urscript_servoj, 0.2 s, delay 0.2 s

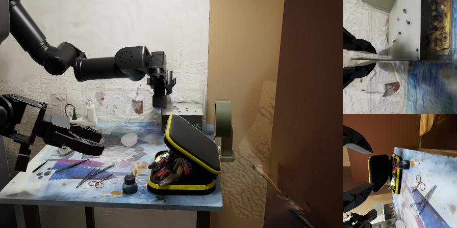R joints -11 -59 63 -131 130 -3 53, 378 -119 139, 88 22 -43, -24 97 1, 75. L joints -34 9 -16 -69 -131 0 -99, 534 393 145, 6 82 -57, -100 6 -1, 21. Camera 543 -989 515, 1 95 -32, 100 -2 0
servoj([-0.1969, -1.0300, 1.1038, -2.2858, 2.2765, -0.0503, 0.9324]) # right
rq_move(54) # right
servoj([-0.5968, 0.1560, -0.2782, -1.2022, -2.2880, -0.0056, -1.7239]) # left
rq_move(197) # left

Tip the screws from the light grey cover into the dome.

servoj([-0.1566, -1.0495, 1.1003, -2.2749, 2.2990, 0.0085, 0.9642]) # right
rq_move(52) # right
servoj([-0.5992, 0.1581, -0.2837, -1.1992, -2.2845, -0.0030, -1.7243]) # left
rq_move(198) # left
